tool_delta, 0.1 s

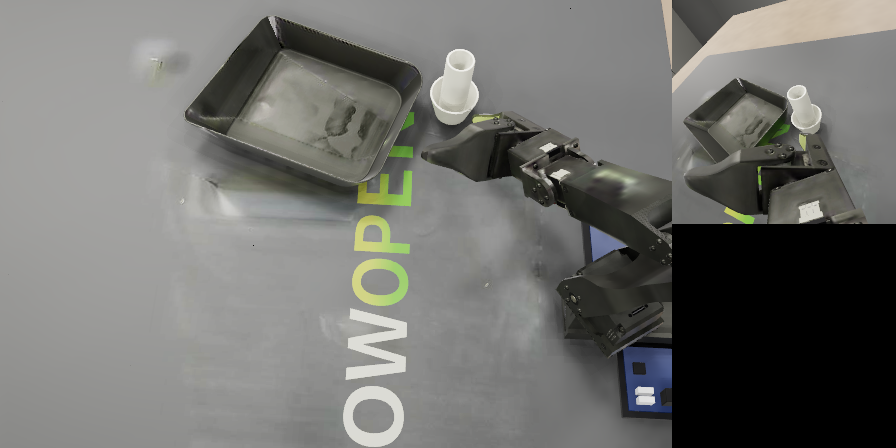R 83 498 328, -43 52 74, 90 34 28, 76. Camera 557, -1 89 45, 100 1 0

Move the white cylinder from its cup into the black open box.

R510515507490504494500
